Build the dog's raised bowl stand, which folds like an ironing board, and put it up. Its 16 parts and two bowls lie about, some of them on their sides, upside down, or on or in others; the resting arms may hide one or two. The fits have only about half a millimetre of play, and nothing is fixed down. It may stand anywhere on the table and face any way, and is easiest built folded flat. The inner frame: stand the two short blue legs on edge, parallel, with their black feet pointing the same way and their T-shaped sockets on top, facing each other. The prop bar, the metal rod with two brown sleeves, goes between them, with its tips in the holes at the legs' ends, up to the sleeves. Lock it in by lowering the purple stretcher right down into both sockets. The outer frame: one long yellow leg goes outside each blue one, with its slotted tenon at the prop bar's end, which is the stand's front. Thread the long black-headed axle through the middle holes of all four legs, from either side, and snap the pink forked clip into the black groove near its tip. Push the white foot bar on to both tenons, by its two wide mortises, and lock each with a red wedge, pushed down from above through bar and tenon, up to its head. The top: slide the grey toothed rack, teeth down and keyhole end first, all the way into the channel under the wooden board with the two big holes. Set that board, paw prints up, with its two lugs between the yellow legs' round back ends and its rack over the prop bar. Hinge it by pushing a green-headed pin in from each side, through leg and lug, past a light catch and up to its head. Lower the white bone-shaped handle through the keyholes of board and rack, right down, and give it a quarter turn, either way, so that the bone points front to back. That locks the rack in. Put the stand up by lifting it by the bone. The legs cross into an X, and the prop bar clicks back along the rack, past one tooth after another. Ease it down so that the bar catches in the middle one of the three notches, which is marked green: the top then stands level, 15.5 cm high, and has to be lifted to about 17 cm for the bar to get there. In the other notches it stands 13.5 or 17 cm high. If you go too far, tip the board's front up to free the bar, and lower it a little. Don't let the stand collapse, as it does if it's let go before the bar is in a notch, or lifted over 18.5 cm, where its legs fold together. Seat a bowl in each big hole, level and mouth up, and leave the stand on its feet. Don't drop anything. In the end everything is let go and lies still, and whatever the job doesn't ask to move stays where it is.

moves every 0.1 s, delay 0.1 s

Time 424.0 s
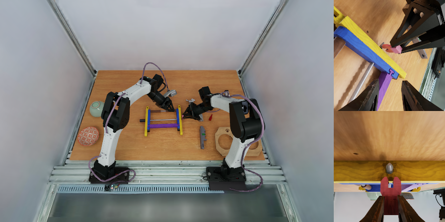C559 R525706357429570496504499400015 L511696362568566468542429444026

R499505501
R500505500
R500505500
R500505500
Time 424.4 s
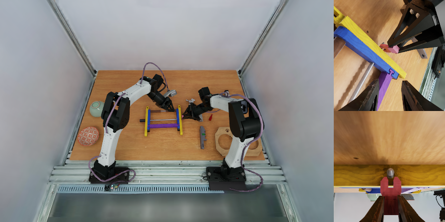C559 R525708357429570496504498400015 L511696362568566468542429444026

R500505501
R500505501
R500506500
R500507500
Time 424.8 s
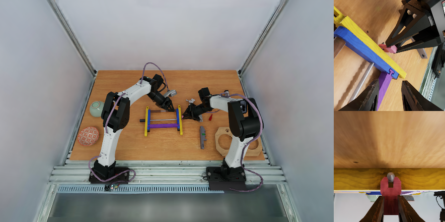C559 R525708357428570496504499400015 L511696362568566468542429444026

R500508500
R500510500
R500512500
R501513500
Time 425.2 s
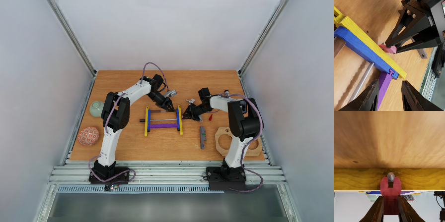C559 R525708357428569497504499400015 L511696362568566468542429444026

R501511500
R502509500
R502509500
R502510500
